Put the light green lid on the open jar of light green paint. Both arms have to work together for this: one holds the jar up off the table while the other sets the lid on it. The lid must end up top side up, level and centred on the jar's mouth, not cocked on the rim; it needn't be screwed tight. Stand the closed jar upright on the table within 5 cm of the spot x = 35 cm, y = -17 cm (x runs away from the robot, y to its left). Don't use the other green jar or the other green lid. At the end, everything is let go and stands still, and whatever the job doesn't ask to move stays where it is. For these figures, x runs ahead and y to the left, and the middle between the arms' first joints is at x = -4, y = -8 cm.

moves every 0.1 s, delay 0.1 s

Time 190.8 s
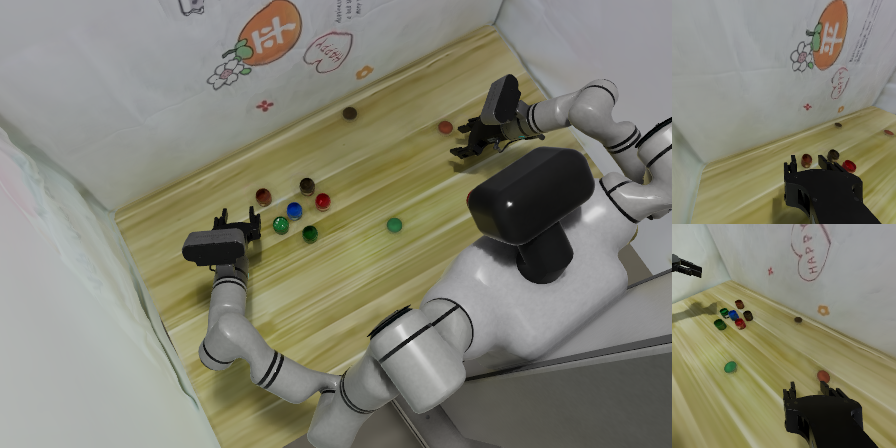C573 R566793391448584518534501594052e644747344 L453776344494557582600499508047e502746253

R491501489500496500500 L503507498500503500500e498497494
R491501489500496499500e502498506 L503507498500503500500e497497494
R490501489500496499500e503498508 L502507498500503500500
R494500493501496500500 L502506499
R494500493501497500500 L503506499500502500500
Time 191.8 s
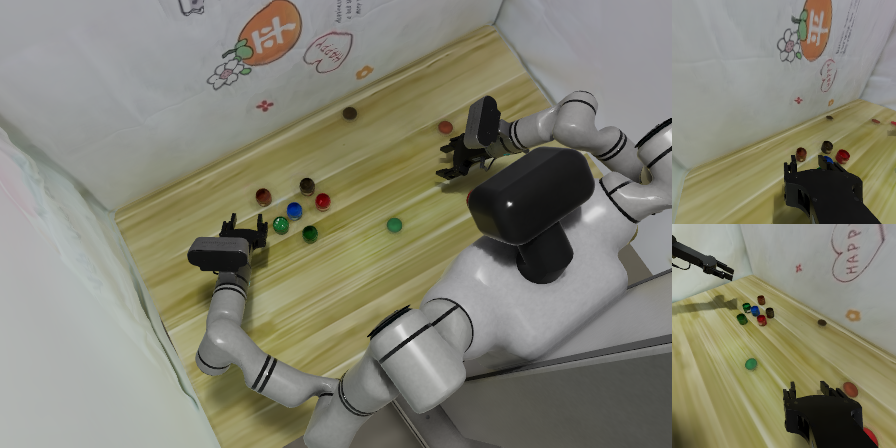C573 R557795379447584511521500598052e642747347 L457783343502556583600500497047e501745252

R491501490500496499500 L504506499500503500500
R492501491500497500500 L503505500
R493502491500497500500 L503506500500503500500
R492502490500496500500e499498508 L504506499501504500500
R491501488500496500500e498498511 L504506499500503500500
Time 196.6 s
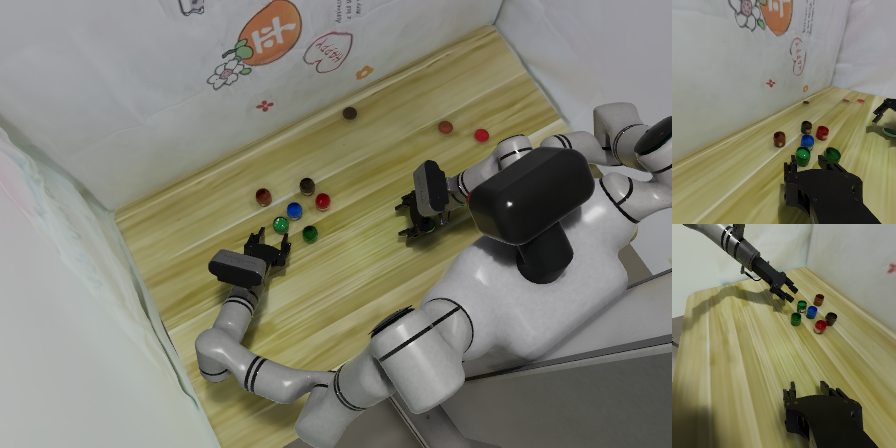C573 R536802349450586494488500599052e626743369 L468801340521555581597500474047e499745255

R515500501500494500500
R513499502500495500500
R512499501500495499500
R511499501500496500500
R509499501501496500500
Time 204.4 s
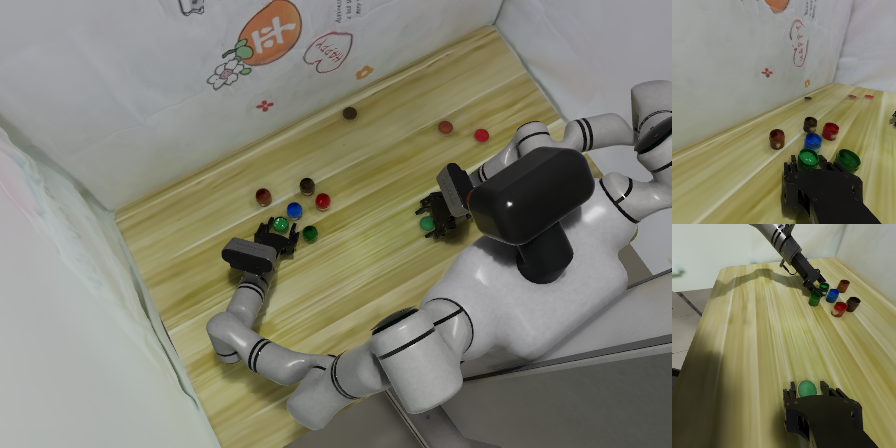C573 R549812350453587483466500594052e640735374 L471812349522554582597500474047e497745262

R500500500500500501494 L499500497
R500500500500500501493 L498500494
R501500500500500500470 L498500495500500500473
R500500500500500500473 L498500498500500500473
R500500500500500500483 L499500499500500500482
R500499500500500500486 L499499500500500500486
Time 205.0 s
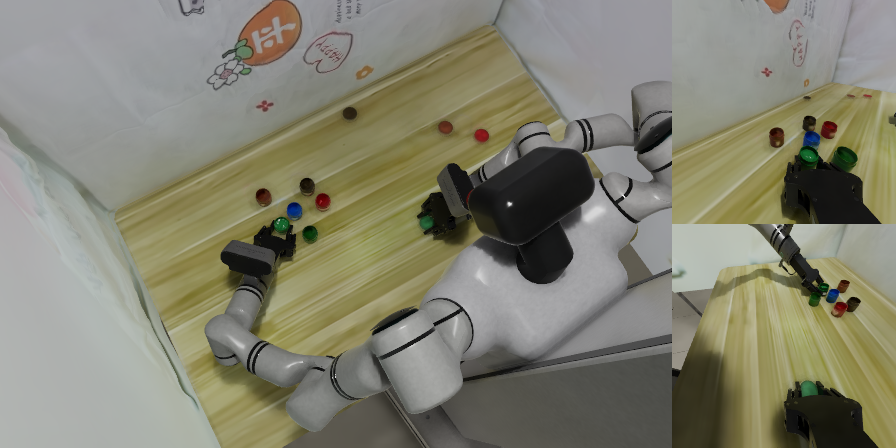C573 R549812350452586483466500594035e640735374 L471812348522554581596500474034e496745261

R500499500500500500486 L499499500500499500486
R500500500500500500486 L499500500500499500486
R500494501 L500498500
R499488502 L501496500
R499487502 L501496500
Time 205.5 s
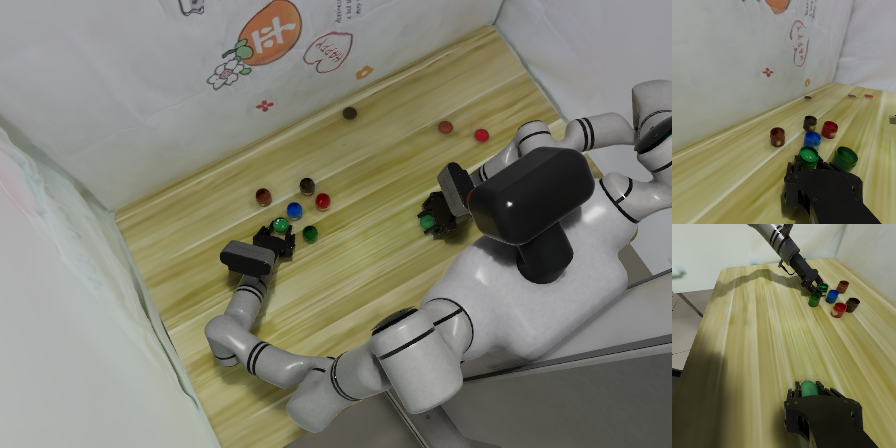C573 R549811350453586483466500594035e640735375 L471811348522554581597500474034e497745261

R500490505 L501496500
R499491509500498500490 L501495501
R499491512 L501495501
R499492513501498500490 L501496500
R499493513 L501496500
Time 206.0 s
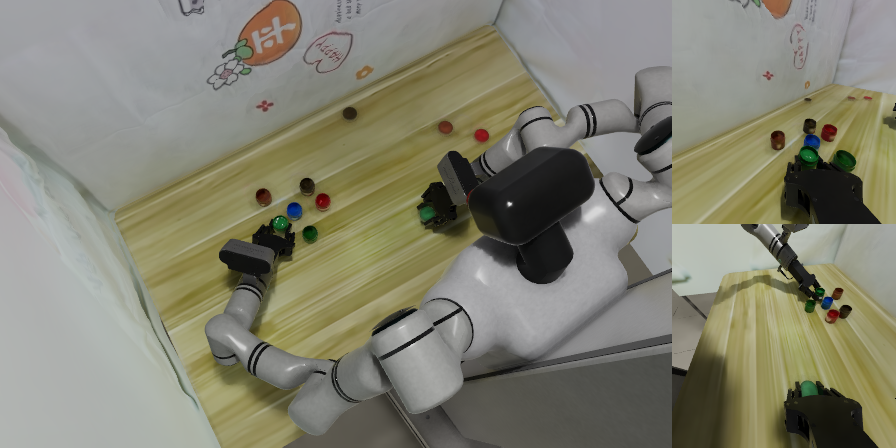C573 R548805354453586482464500593035e639731379 L471809348522554581597500474034e497745260

R498492513500498500490 L501495500
R499494510 L500496500
R499495511500498500490 L500496500
R499495512500497500490 L500496500500501500490
R498494515500497500490 L501495500
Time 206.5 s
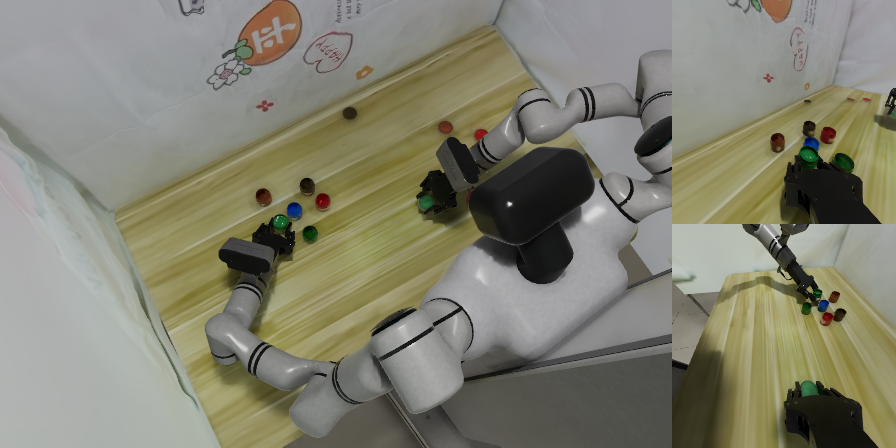C573 R548802359453586480460500592035e638726384 L471807348522554581597500474034e498745259

R498494515500497499490 L501495500
R498494515500497500490 L501495500
R498494514500496500490e497494505 L500495500
R499496512 L500495500
R499496511500497500490 L501496500
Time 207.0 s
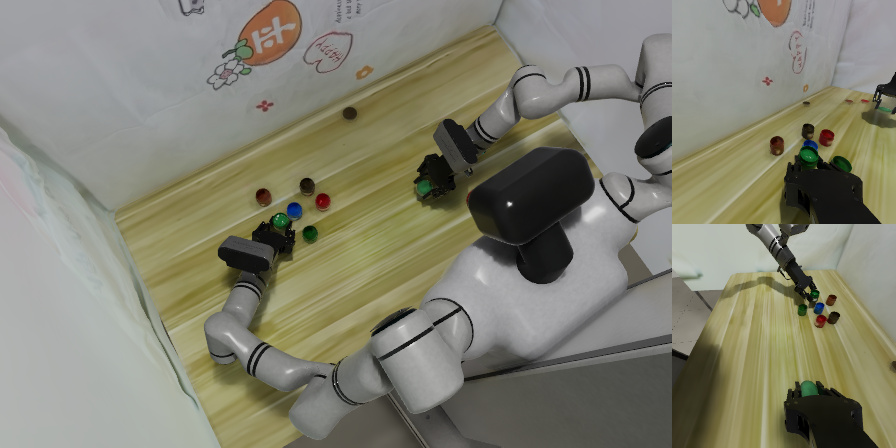C573 R546799366455586477454500589035e636721388 L471805348523554581596500473034e498745258

R499495512500496500490 L501496500
R498494515500497499490 L502496501
R498494514500497499490 L502496501
R498494514500497500490 L502496501500501500490e497498496
R499495513500497500490 L502495501e497498496
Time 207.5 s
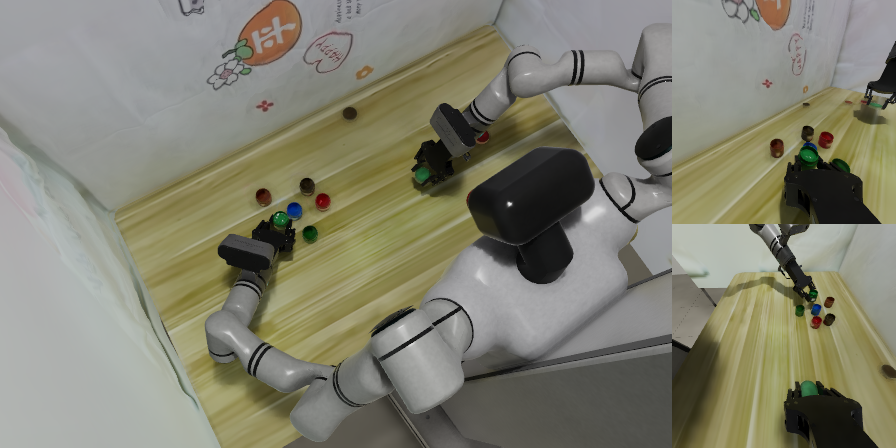C573 R545796373457586474449500586035e633718391 L472803348523554581596500473034e498745257

R499496511500497500490 L499495500
R499495511500497500490 L500496501
R499494513500497499490 L501496501
R498494514500497499490 L502496501
R497494513500496500490 L502496501
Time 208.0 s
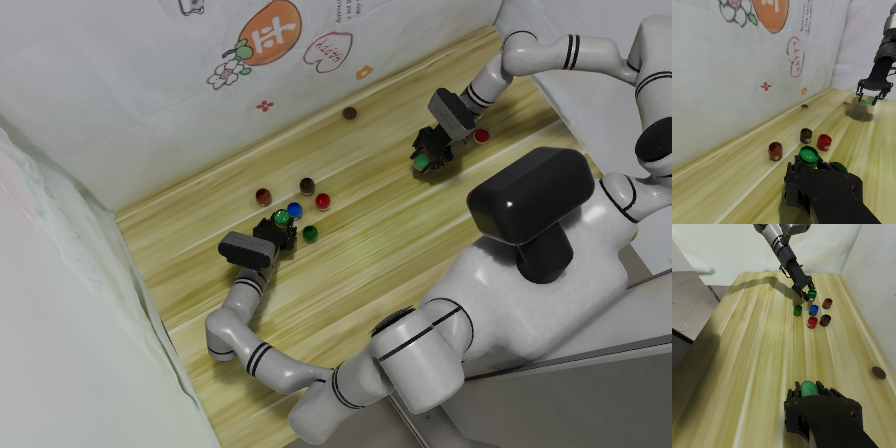C573 R545794379458587472443500582035e630716393 L472801349523554581596500472034e498745256

R498494513499496500490 L503496502
R498494513499497500490 L503496502
R498495510500498500490 L503496502
R498495509500497500490 L502496502500501500490
R497495511499496500490 L503496502
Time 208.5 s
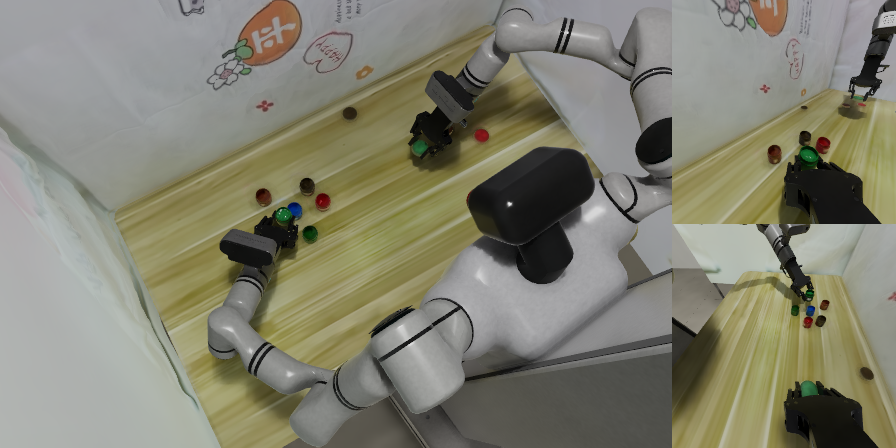C573 R544791386460587470438499579035e626713394 L473799349523554581596500472034e498745256

R497494511499496500490 L503496502
R497494509500497500490 L503496502
R497495509500497500490 L502497501
R498496508499497500490 L503497501
R498496506499498500490 L503497501
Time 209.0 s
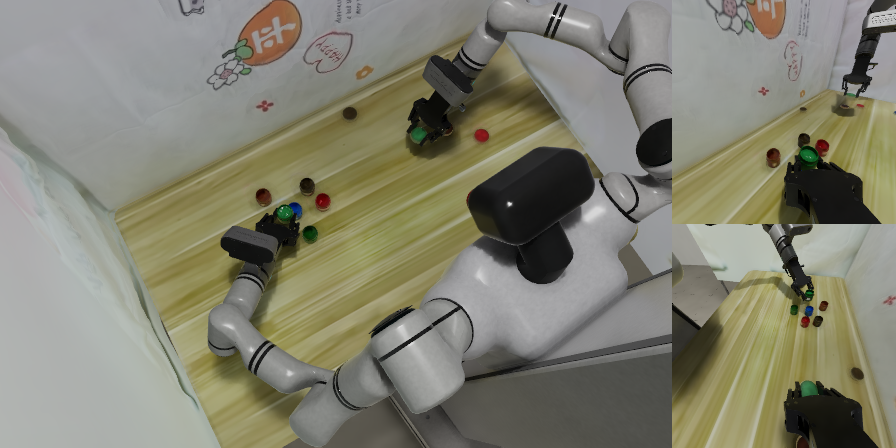C573 R543789392462587467433499575035e621711396 L474798350524554581596500471034e498745255

R497496505500498500490 L503498502
R498497504 L502498502
R498498504499498500490 L502498501
R499498504 L502498501
R497497503499498500490 L502498501
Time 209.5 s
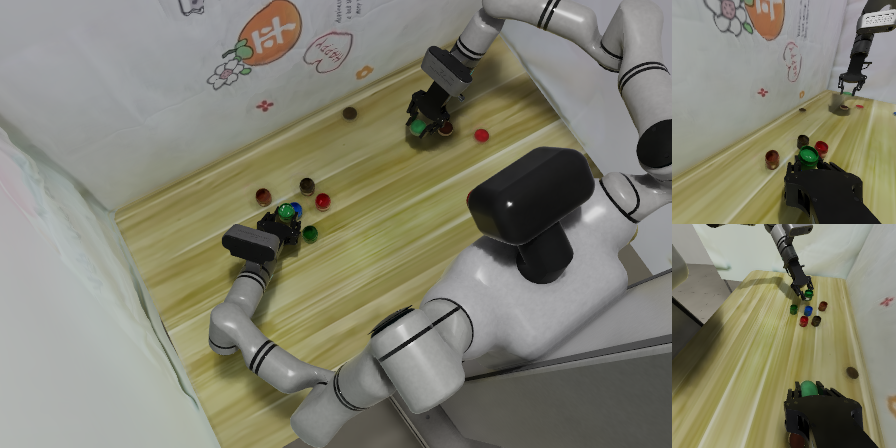C573 R543787396464587466431500573035e617710396 L475797350524554581596500471034e499745255

R498497503 L502498501
R498498502 L501498501
R499498502500499500490 L501499501
R499498502 L502498501
R498498502500498501490 L502498502
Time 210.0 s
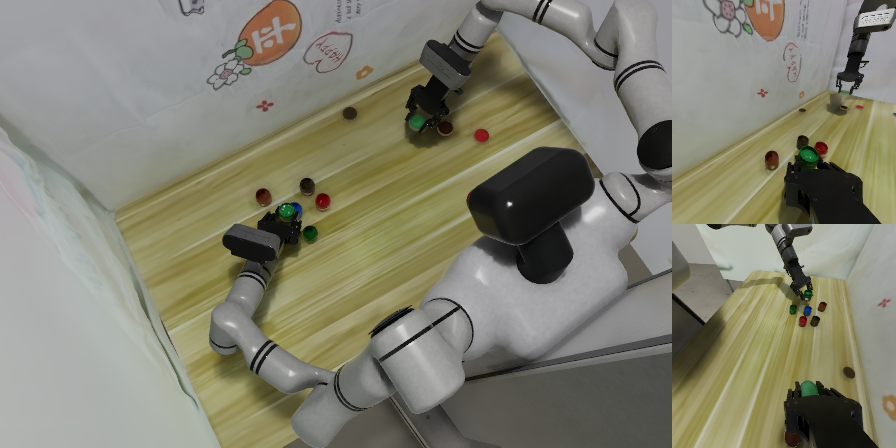C573 R542786398464587465430500571035e614709397 L475796351524554581596500471034e499745255

R498499501 L502498501
R499499501 L501499501
R499498501499499500490 L501499501
R499498502 L501498501
R498498502499499500490 L502498501
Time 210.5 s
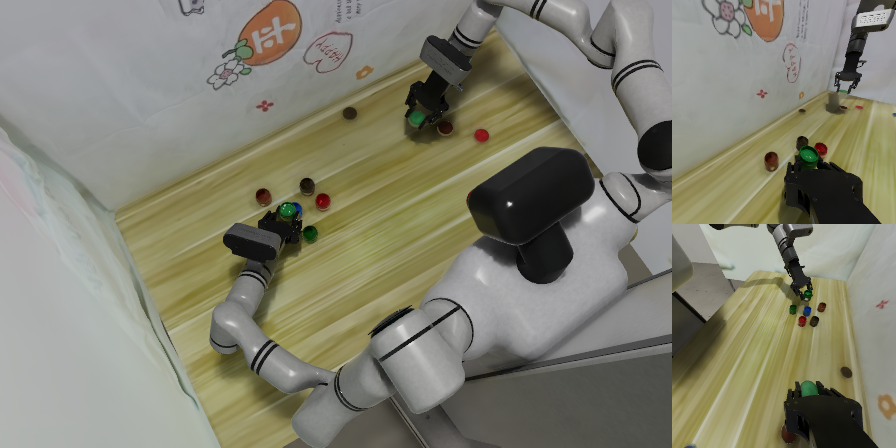C573 R542785400465587465428499570035e612708397 L476796351524554581596500471034e499745255

R498499501 L501499501500501500490
R498499501500498500490 L501499501
R499499501 L501498501
L501498501
R499500498
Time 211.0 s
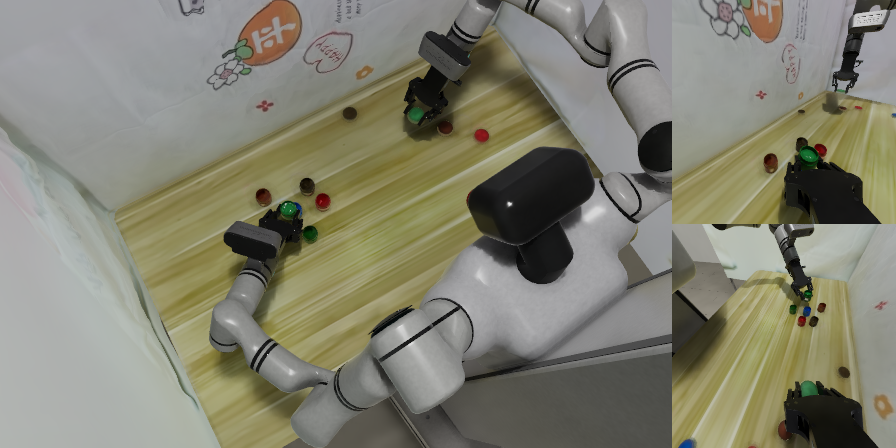C573 R542785401465587464427499568035e609707397 L476795351525554580596500471034e499745255

R499500498
R499500498
hold
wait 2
L512500509500502500490
L525500517500505500490
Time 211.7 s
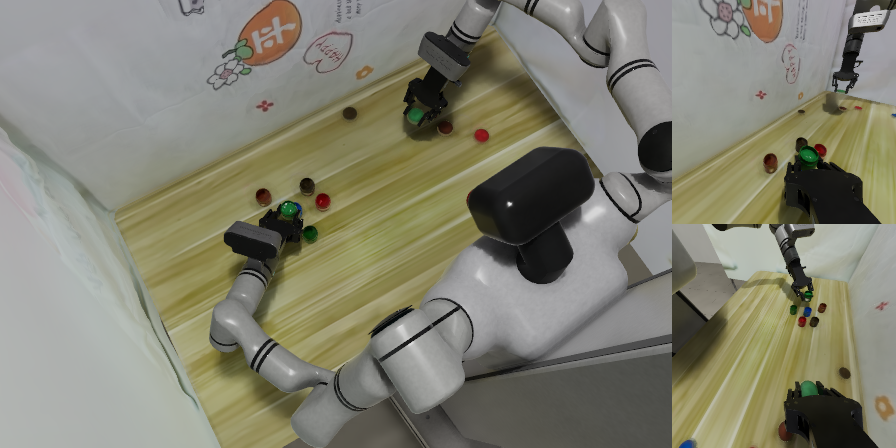C573 R542785401466587464427499568035e609707397 L477795352525554580595500470034e499745256

L531500522500507500490
L530500523500506500490
L528500522501505500490
L529500521501506500490
L529500521500506500490
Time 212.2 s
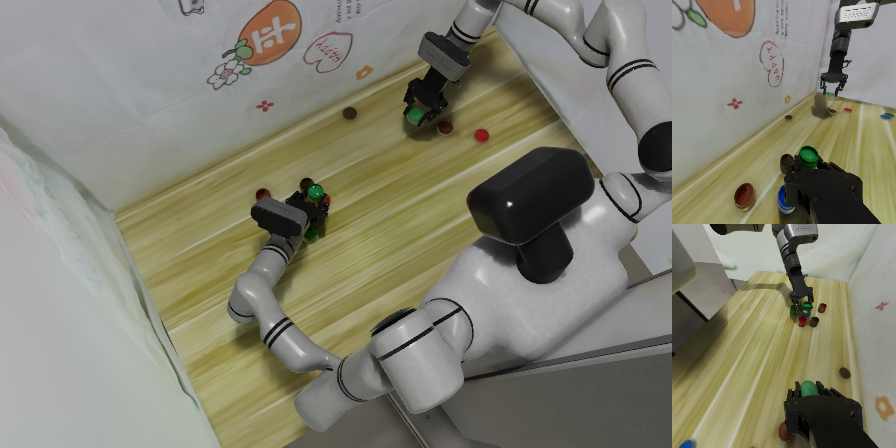C573 R542785401466587464427500568035e609707397 L491796362533554577592500460034e501747261

L528499522500506500490
L528499522501506500490e496499511
L530500522501505500490e495498511
L527500520500505500490
L526500521500506501490
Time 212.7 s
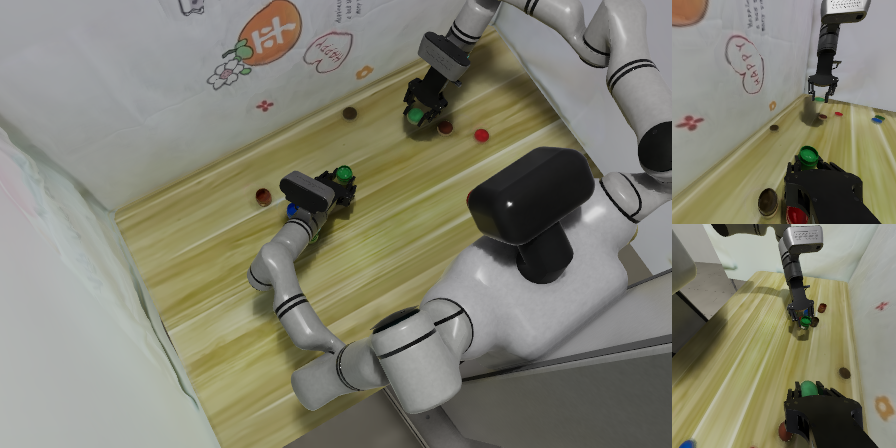C573 R542785401466587464427500568035e609707397 L506796372541554573587499451034e500747268

L529500522500506501490
L529500521500505500490
L529500521500506500490e494496518
L529500521500506500490e491494520
L525498520501505500490
